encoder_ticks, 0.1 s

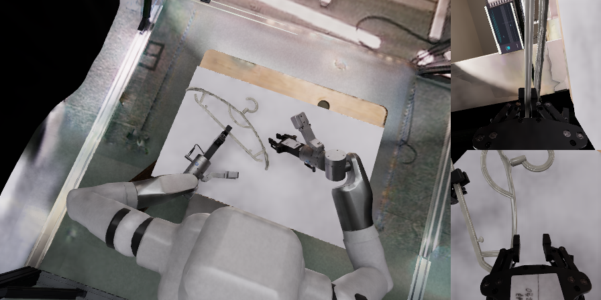R joints 17 35 -36 -101 38 51 24, 405 -33 114, 27 70 -67, 75 -59 -31, 30. L joints 1 47 64 -98 57 41 32, 382 140 118, 95 -30 -1, 6 24 -97, 7. Camera 103 52 1159, 19 7 -98, 33 -94 0
2240,2448,1633,896,2483,2623,2318,30,2065,2579,2771,933,2696,2514,2412,7

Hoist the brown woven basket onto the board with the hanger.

2208,2472,1675,855,2503,2639,2294,31,2061,2701,2760,900,2676,2437,2418,0
